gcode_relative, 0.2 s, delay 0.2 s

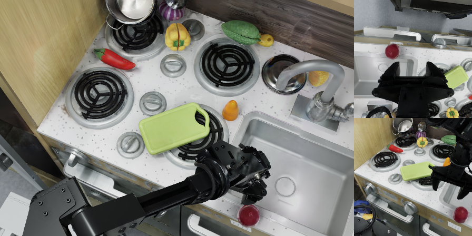R 219 -113 99, 1 9 -100, -15 98 9, 51. Camera -5 -132 850, 37 19 -91, 45 -89 0

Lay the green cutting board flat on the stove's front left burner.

G91 G1 X17.4 Y4.0 Z1.9 A-3.0 B3.7 C6.7 S18.1
